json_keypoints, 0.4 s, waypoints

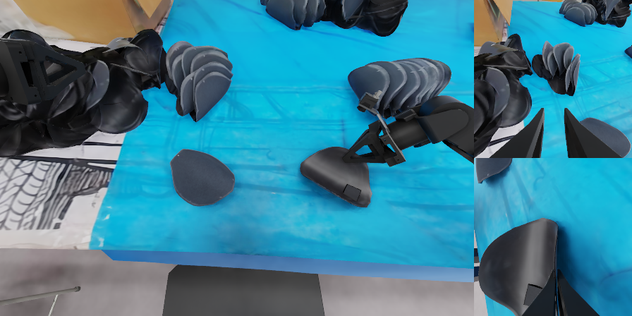R 456 -226 42, -8 66 -75, 77 -44 -47, 2. L 493 276 245, 77 -36 -52, -34 -93 14, 22. Base. Camera 217 25 451, 50 0 -86, 0 -100 0
{"right": {"points": [465.5, -305.2, 131.2, 448.1, -221.0, 46.8, 464.8, -230.4, 36.7]}, "left": {"points": [400.8, 319.4, 308.1, 486.2, 256.4, 248.2, 500.4, 295.2, 242.3]}, "base": [0.0, 0.0, 0.000]}

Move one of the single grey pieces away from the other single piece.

{"right": {"points": [464.5, -304.6, 131.0, 442.6, -218.3, 48.8, 468.5, -232.6, 33.6]}, "left": {"points": [400.0, 318.9, 307.3, 486.4, 256.3, 248.4, 500.3, 295.3, 242.2]}}
